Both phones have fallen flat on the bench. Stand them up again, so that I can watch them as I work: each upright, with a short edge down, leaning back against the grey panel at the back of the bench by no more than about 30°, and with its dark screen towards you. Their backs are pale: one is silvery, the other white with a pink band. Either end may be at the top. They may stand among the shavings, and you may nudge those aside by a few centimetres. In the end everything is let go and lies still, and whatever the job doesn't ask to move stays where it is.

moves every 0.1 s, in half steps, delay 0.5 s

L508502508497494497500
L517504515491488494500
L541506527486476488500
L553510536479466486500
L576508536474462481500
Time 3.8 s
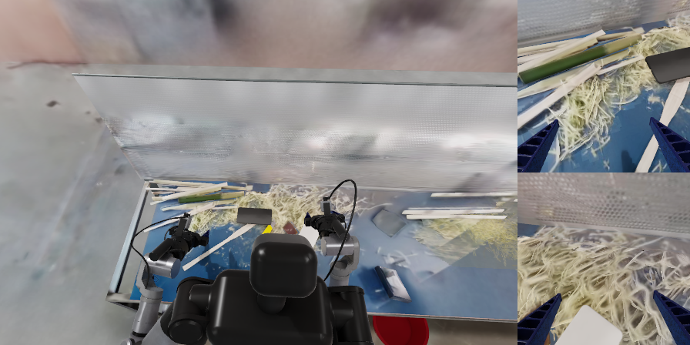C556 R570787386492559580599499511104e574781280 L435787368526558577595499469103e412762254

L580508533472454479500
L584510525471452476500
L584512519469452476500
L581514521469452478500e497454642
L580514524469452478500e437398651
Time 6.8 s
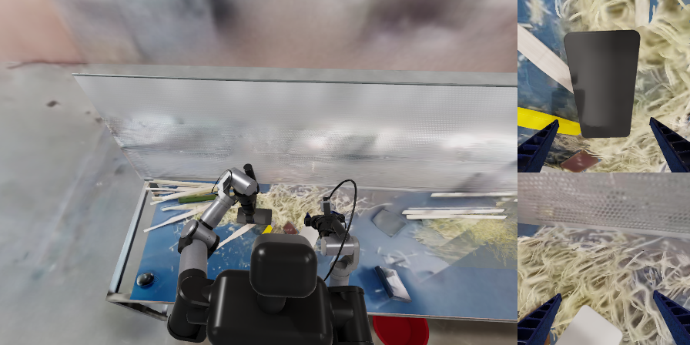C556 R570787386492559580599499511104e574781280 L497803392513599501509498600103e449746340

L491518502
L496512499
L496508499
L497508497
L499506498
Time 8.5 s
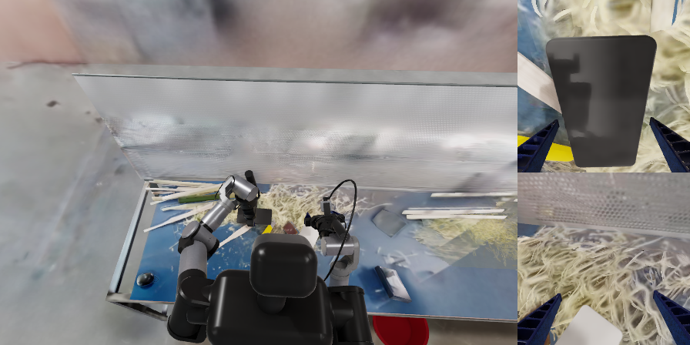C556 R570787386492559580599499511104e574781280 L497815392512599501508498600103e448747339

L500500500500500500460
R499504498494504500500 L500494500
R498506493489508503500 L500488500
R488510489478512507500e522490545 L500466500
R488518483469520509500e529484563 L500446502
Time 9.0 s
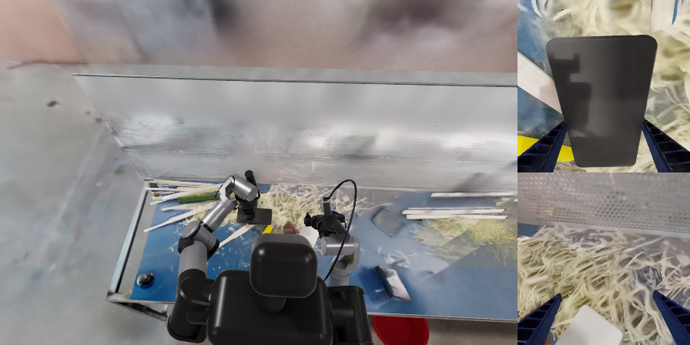C556 R570787386492559580599499511104e574781280 L497815392512599501508498600083e448747339

R488520481461524507500 L501426511504502501490
R484524475454526509500 L501416513507504504490e486450521
R481522477453528513500e702368609 L503424521516512510490e490444522
R502536461443534506500e674346610 L498440531522522518490
R509542455434540506500e605356605 L501460535529530526490
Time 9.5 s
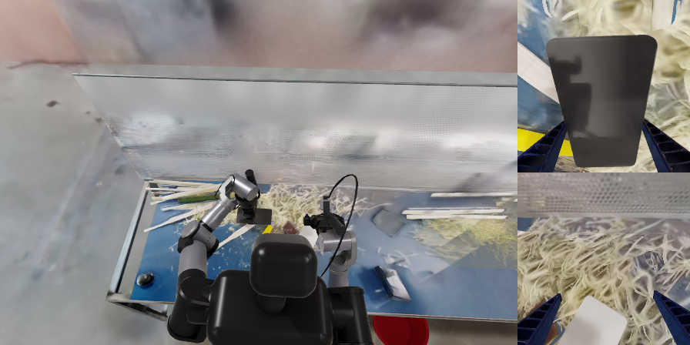C556 R569790382497571570600505499104e580777289 L497810391511599501508499600083e448745340

R512536460436542507500e546386588 L499472543533536531490
R507520479456530503500 L504480542535538532490
R494520482463524507500 L506480543535538532490e504470509
R493514486474518506500 L506482541535540532490e502470509
R498508491483510502500e502474517 L499478545537538534490
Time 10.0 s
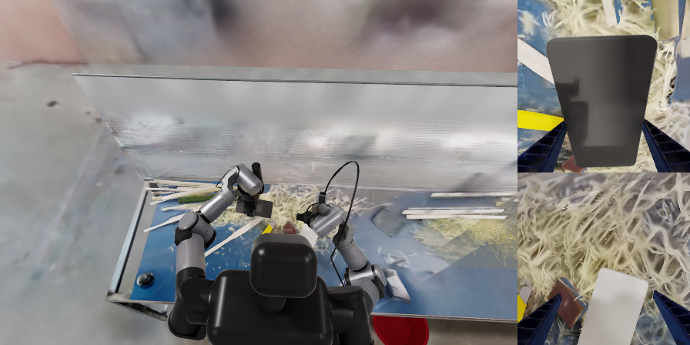C556 R562797374499594534595511472104e599760310 L496794397499599515524485596083e448735344

R499504496492504500500e510472511 L501480544535538534490
R505502503 L505480545535538532490
R500502500 L503480544535538532490
Re516476502 L502482542535538532490
Re519468505 L502482542535538532490
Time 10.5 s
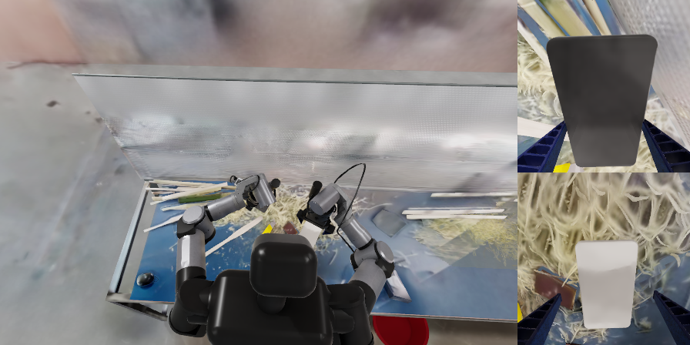C556 R562802369498600504587504451104e602746321 L497790409482585549562470573083e449730346

R506498501 L502482540535538534490
L502482540535536534490
L502484540533536531490
Re519460505 L499494537529530526490
Re521454505 L496506532525524523490
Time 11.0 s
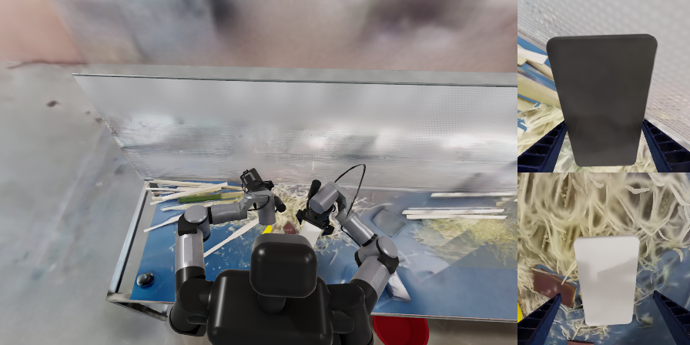C556 R562802370499600504587502450104e604741323 L498785421485558580590475535083e448730346

R506498501 L496524526516516517490
L493536521510510511490
L499538514505504505490
Re514464503 L495540511e511536490
Re513462505 L498528508e506528491
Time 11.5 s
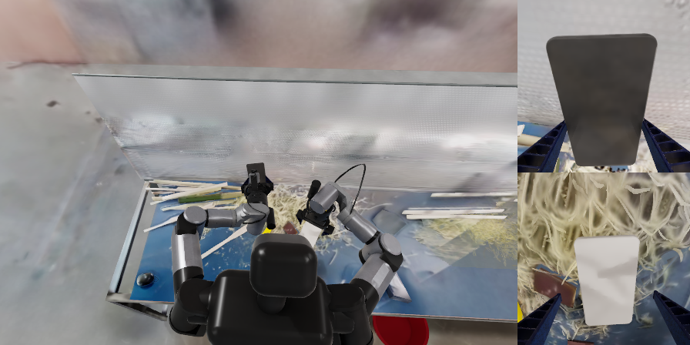C556 R563802370499600504587502451104e606737324 L500782431501529596600495500083e444732345

R506500501 L494518507
L500502506
hold
hold
hold
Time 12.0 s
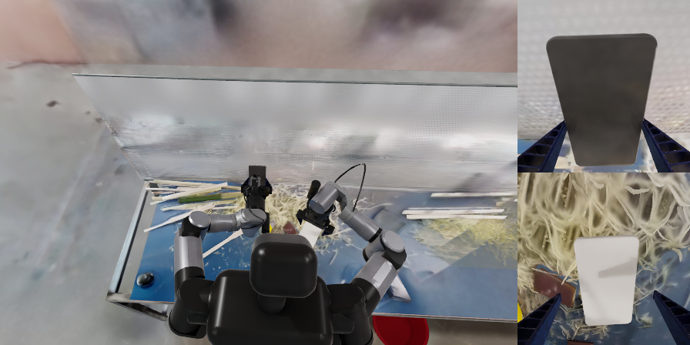C556 R562801370499600504587502451104e608733324 L499793434503526597600501496083e446738343

hold
hold
hold
hold
L500502502
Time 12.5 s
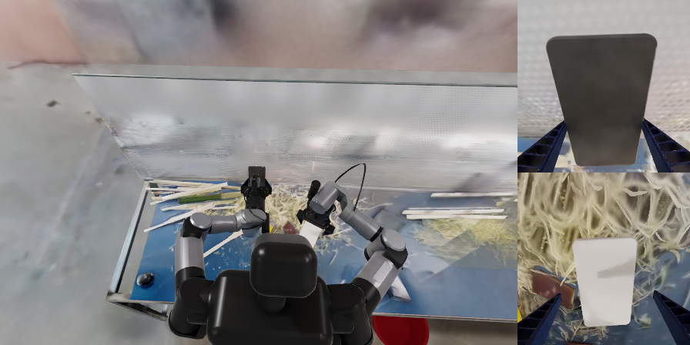C556 R562802370499600503587503450104e608732324 L499793434503526597600501496083e446739342

L500506502
L501510502498500500490
L500508500
L498508500
L498510501
L500514502498500500490
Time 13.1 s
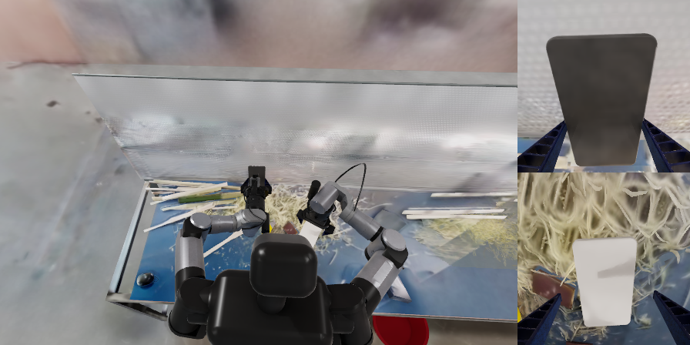C556 R562802370499600503587503450104e608731325 L499793435503525597600500497083e447739342

L500510500
L498510500
L498512500
L500510498
L500510498
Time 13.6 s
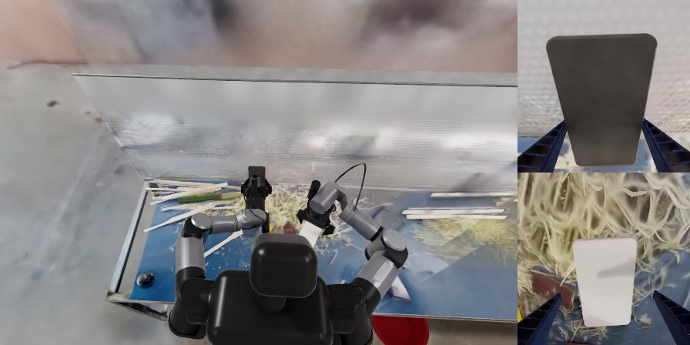C556 R562802370499600503587503450104e608731325 L499795436503526597600500497083e447740342

L499512498
L499510498
L499512498
L500500500
L500500500500500500490
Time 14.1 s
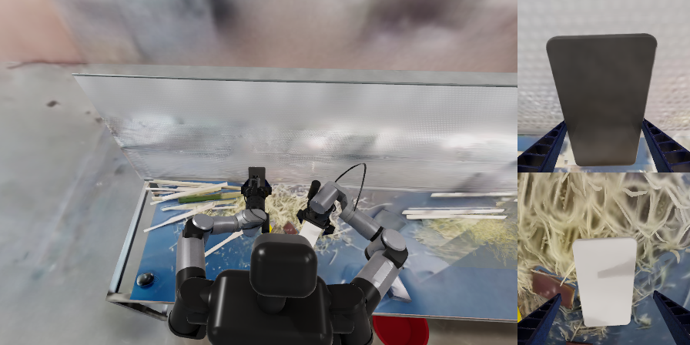C556 R562802370499600503587503450104e608731325 L499797436503526596600500497083e448741342

hold
hold
L499504498
hold
R500514502501500502500
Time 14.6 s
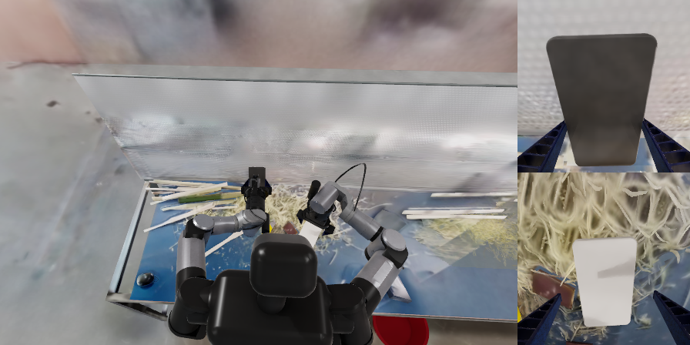C556 R562802370499600503587503450104e608731325 L500797436503526597600500497083e448741342

R501528502 L500502500
R504544501501498502500 L500502502498500501490
R501552502
R500544500 L500502502496500499490
R500530500
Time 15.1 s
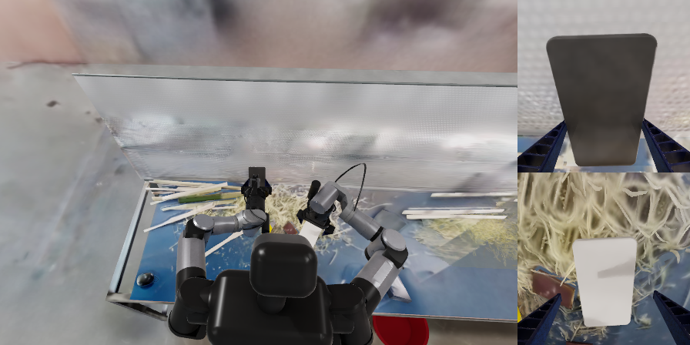C556 R562802370498600504587504450104e608732324 L499797436503525597600500497083e448741342

R500518500 L501500502496500501490
R500514498 L501502502
R500510498
R500508498 L500500502496500499490
R499506498
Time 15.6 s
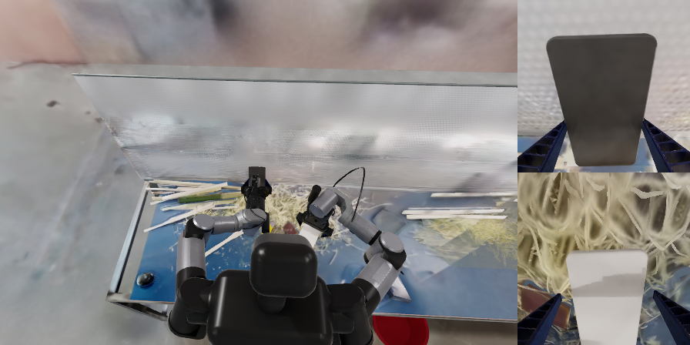C556 R562812371497600505587505451104e608736323 L499797436503527596600500497083e448741342

R499504498
hold
hold
R500502500500500502460 L502500500500500500521
R500502500500500502460 L500500500500500500521
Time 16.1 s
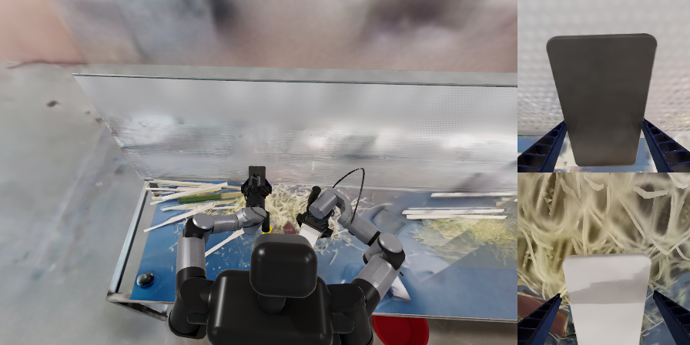C556 R563814371497600505587505451104e608737323 L499797437503529596600500497083e448740342

R500500498500500500460 L500500500500500500517
R502500499500500500460
R500500498500500500460
R500500500500500500460
hold
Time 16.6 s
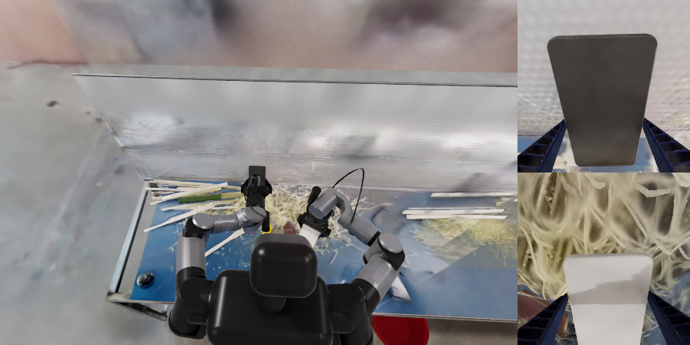C556 R562814371496600505587506451083e608737323 L500797437503529596600500497100e448740342

R500494500 L499496489
R500490500 L498492477
R500468502 L493486453498504500500
R495448505501498502490 L491480436497506497500
R483434510508492510490 L494478426492516492500
R475430508510488517490 L497478423487524486500
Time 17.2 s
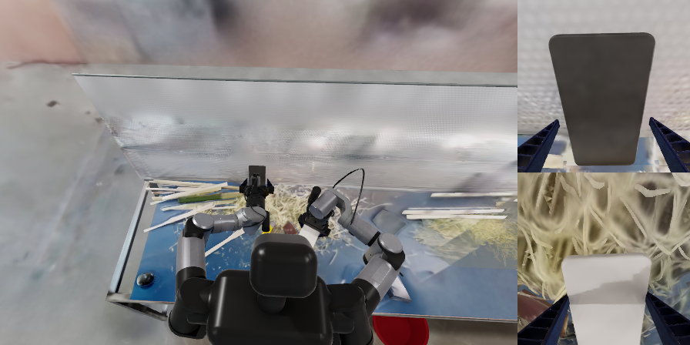C556 R562814371496600505587506451083e608736323 L500797436503529596600500497102e446739342

R463436509516482527490 L490478432483532479500e387462465
R452444511520478534490 L495480437478540474500e382456452
R447454507521474540490 L486474443478538474500
R442456510522472543490 L488474443478540474500
R442460508522474543490 L485474447478540474500
